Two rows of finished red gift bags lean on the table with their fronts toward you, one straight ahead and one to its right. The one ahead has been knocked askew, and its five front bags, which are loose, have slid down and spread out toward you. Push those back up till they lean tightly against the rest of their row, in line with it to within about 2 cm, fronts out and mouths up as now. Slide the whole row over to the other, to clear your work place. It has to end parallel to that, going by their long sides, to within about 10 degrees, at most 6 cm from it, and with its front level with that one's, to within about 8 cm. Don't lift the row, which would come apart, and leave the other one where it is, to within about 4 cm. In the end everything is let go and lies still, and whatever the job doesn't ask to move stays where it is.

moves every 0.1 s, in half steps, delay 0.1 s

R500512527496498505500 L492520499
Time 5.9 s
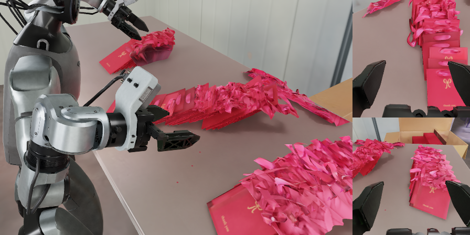C531 R503574367578525557558505418082e448593349 L476578503581556486486495401082e400561495

R501524556493498507500 L482542498
R499530572491496509500 L479554495
R497536576491496511500 L480560492
R494538578490494514500 L477560489
R484530585494490512500 L476558487
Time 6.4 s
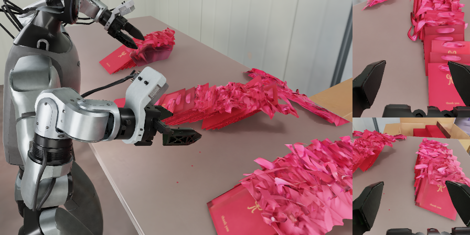C531 R504580377577533555557503418082e449593349 L472587504582555487488494401082e395565492

R483530586494490512500 L474556484502502499500
R485536582492492513500 L474558481
R482538579492490513500e491466480 L474556481
R483538576494494512500e490458475 L474556477
R483536576494496509500 L471554474
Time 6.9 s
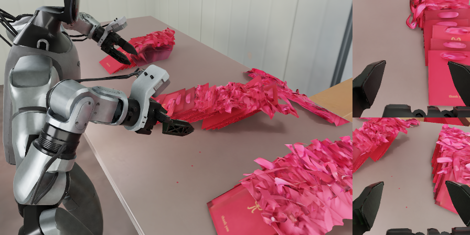C531 R501589393570545555561501421082e449587346 L466598502583554488489495401082e388572486

R483532576497494510500 L473552472
R478538572496496512500 L472548468
R475544569494496512500e544456500 L470548468503504500500
R475544565494498512500 L468546466
R472546564495498513500 L468546462
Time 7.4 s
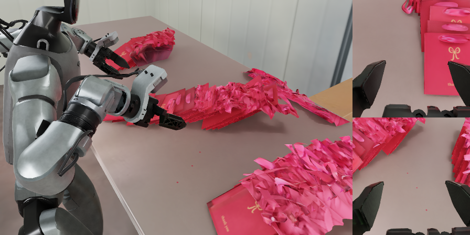C531 R497596409565553555564501424082e456579345 L459609498584554489490495401082e383577477

R465552562492498516500 L467544457500506500500
R465552557492496516500 L467540457
R458558555490496517500 L468538454
R463552551489498513500 L466534453
R470546544489498508500 L468532454501504502500
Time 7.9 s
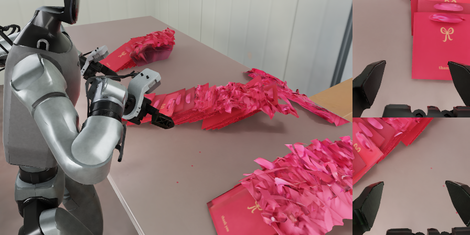C531 R489606423557561555567504426082e469582355 L452617491585552490491496401082e380580466

R482530527491500504500 L478522466
R488520521494500502500e519508531 L484516467e495486479
R489514523496500501500e518502529 L485512469e494482482
R487514526 L482512471
R486514522498500501500 L487508475
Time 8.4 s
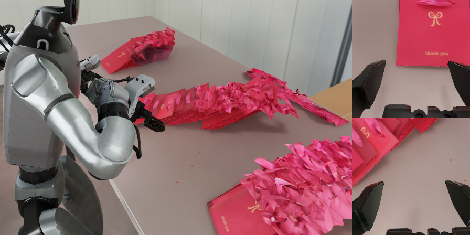C531 R484613430552568552568503427082e473588364 L448622486584553490490497401082e378579459

R493508517 L488506476
R496504515499500498500 L491506480497502500500
R498500514e512492514 L492504481
R498498514502498499500e514488512 L492504481
R496500512 L492504481
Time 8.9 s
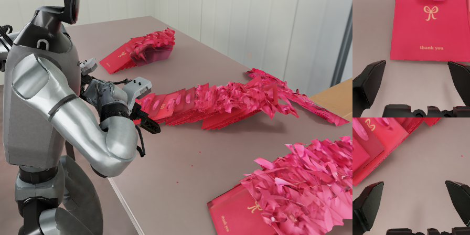C531 R482616432551570550568503427082e474590369 L446623483585552491491497400082e378579455

R495502513 L493504483
R498498514 L494502485
R501494512e510492510 L495500486
R503492508e510490507 L496500488
R503490505 L497500490
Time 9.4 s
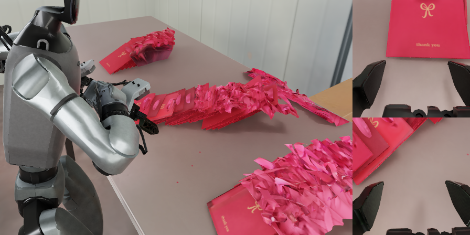C531 R480618434550571550568503427082e475590370 L444624482585552491491497400082e378578454

R503490505 L499500491
R503488505 L499498491
R503490505 L500498490
R503492505 L501498492
R502494503 L503498493
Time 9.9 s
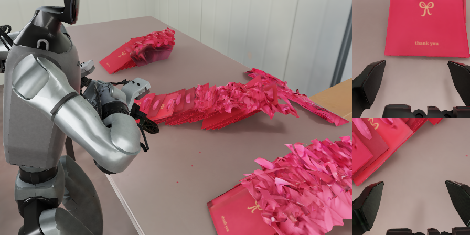C531 R481617434551570550568503427082e476589370 L444624482585552490491497401082e378578454

R501496502
hold
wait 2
R501504502498500501500 L500510497
R500508503 L502520496
R502512503 L506526498
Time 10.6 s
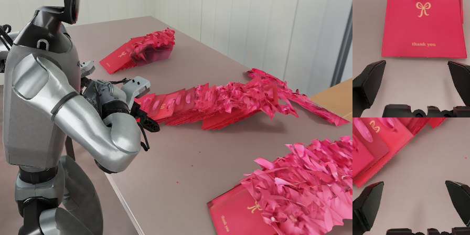C531 R481616435552569551568503427082e476589371 L444625480584553489489496401082e378578454

R501514502 L507526500
R501516502 L513524501
R501518502498502501500 L516522501
R501518502 L530514498
R501518502e502500503 L541510495
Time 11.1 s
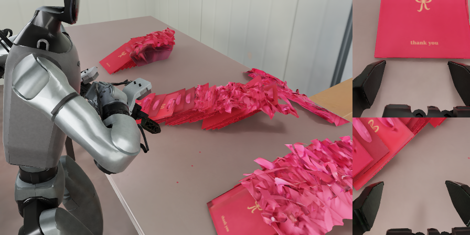C531 R482618436552569551568503426082e476590371 L448629480585551488489497401082e379583455

R501516502e503498505 L547508494
R501516502 L547508494
R501516502 L547508494
R501516502497502500500 L547508494
R501516502 L547508494
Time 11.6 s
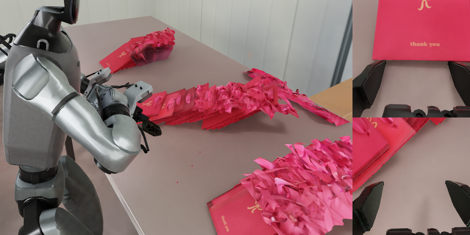C531 R482621437552569550567503426082e476590372 L460629478585551488488497401082e383590460

R501516502 L547508494
R500516500 L547508494
R498516501498502501500 L547508494e532530538
R501516502 L547508494e535530539
R501516502 L547508491
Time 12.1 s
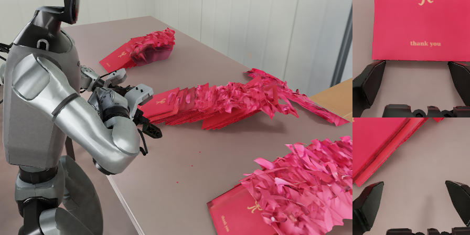C531 R482623437553569550567503425082e475591372 L470629477585551488488497401082e389597467

R501518502 L547508491
R500516503 L545506490
R498512501 L527508493
R500510500 L524506495
R499512498498502501500 L524506495
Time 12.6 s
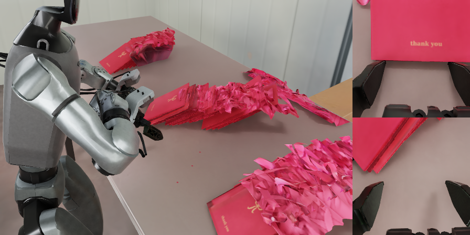C531 R483625438553569549566503425082e475592373 L479629476585552489489497401082e397603472

R498512501 L525506494e528510522
R498510501 L521506495e524506520
R497508500 L514506495
R499508498 L513506498
R499510498 L513504498
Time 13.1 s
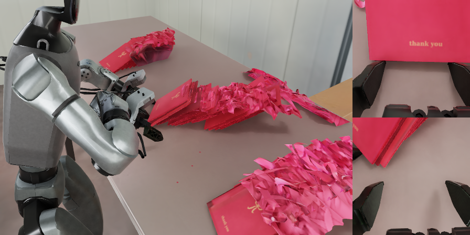C531 R483626438553569549566503425082e474593373 L483629475585552489489497401082e401605475

R499510498 L515506497
R497510500 L515506497
R498510501 L515506497
R497508500 L509506499
R497506500 L504506499
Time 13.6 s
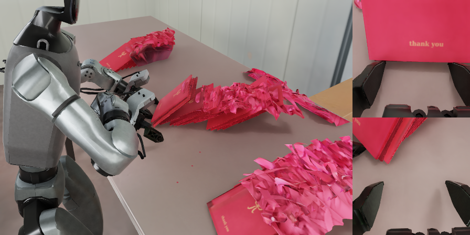C531 R483627438553569549566503425082e474593373 L486629475585552489489497401082e404606475

R496506498 L503506498
R496506498 L503506498
R497504500 L503506500
L503506500
L503506500
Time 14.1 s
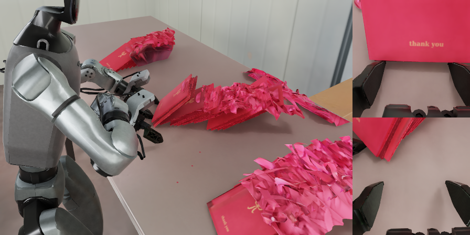C531 R483627438553570548566503425082e474594373 L486629475585552489489497401082e404607476

L502506499
L502506499
L503506500
L500498500
L497492500500502503500
L498492497
L502492499
L504494499
L506494498
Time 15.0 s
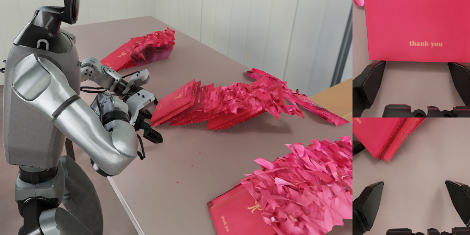C531 R483627438553570548566503425082e474594374 L485629475583554489489496401082e405606476

L507494500
L506494498
L504496499
L504496499
L503496500
L503496500
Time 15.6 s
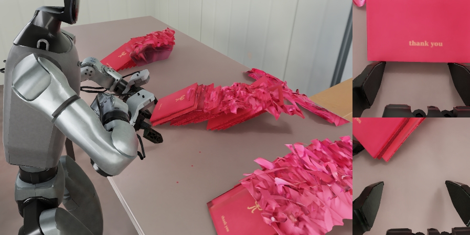C531 R483627438553570548566503425082e474594374 L485628474583554488489496401082e405606476

hold
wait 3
R504506529502504503500 L501500512502500499460
R507510559505508504500 L503500525500500497460
R508508549504508502500 L502500523499500498460
R515508538500508500500 L499502540500504500460
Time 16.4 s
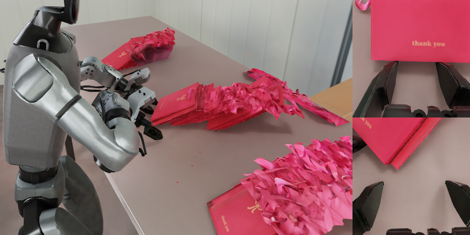C531 R483628445552570549565506424082e474595379 L486628476584553488488496401043e405606478

R517504544 L498500556500510500463
R514502561 L496498577500514500479
R516504557 L494496581498516497500
R516504547 L499492584498524497500
R517502537 L504490585499530498500
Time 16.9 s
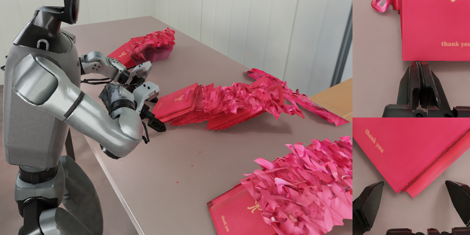C531 R485629456554569548563505423082e474596390 L486627488582552478476496403000e407601484

R515502524e492504523 L532490566502530499500
R512502516e492506513 L557490543500526500500
R509502509 L554500521500522503500
R512502504 L552510505500520507500
R513502501 L557512487499520506500
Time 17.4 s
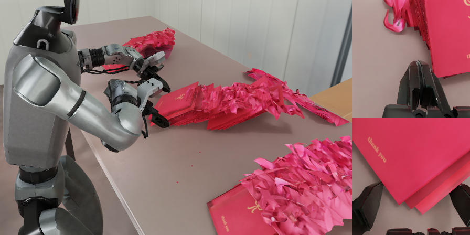C531 R487629461554569548562505422082e474596395 L497623497577550460455496411000e420597493

R513504498 L562510480501522504500
R518502497 L557512474502514506500
R519502496 L551514471502506506500
R519500496 L541514471
R521498495 L529512475
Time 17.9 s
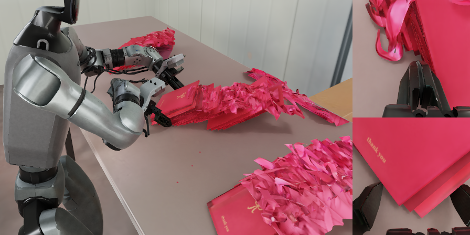C531 R489629462553569549563506423082e474595396 L511624491571551450445496417000e435597493

R523498494 L519510474
R520498493 L512506482
R514496500500502500500 L507500478499504498500
R511492505502500499500 L502498472494508499500
R507490507 L501498467493510500500
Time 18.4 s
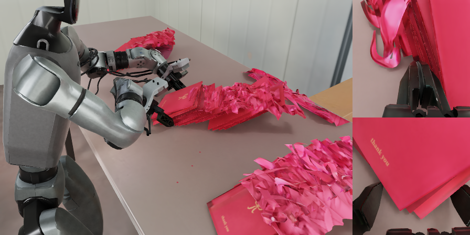C531 R490629462553570549564506423082e475594396 L513626489571552454447497415000e437598492

R507490507504500499500 L498498467493510500500
R506488508506500498500 L497498465490512500500
R504486512506498498500 L497498461490512500500
R503484515508498497500 L496500456487514499500
R503482518509496499500 L494500453487516499500
